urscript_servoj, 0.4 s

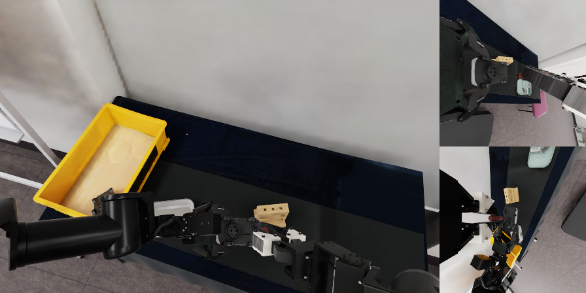R joints -72 -54 102 -121 68 -15 33, 443 4 287, 41 51 -75, -44 83 33, 22. L joints -42 48 -86 -92 31 10 -10, 444 69 190, 37 -63 -68, -93 -30 -22, 76. Camera 179 20 1058, 51 17 -84, 31 -95 0
servoj([-1.2546, -0.9445, 1.7730, -2.1073, 1.1871, -0.2577, 0.5838]) # right
rq_move(188) # right
servoj([-0.7245, 0.8418, -1.5071, -1.5974, 0.5434, 0.1748, -0.1768]) # left
rq_move(20) # left

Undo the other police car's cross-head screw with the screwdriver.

servoj([-1.2839, -0.9627, 1.7936, -2.0811, 1.3073, -0.3269, 0.4378]) # right
rq_move(255) # right
rq_move(145) # left
